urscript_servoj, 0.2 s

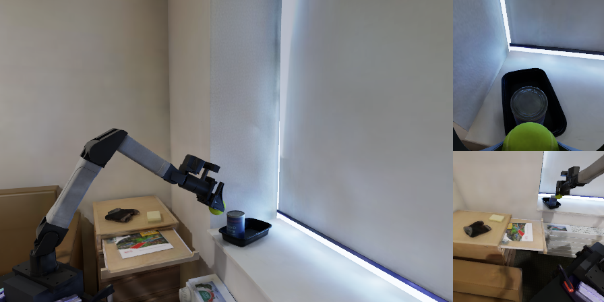R joints -28 121 85 8 0 1, 517 -273 201, 78 -41 -47, -47 -88 -1, 57. Camera -462 -814 574, 88 45 -13, 46 -89 1
servoj([-0.4859, 2.1159, 1.4830, 0.1416, 0.0007, 0.0097])
rq_move(60)

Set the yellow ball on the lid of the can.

servoj([-0.4834, 2.0930, 1.4795, 0.1490, 0.0020, 0.0014])
rq_move(85)
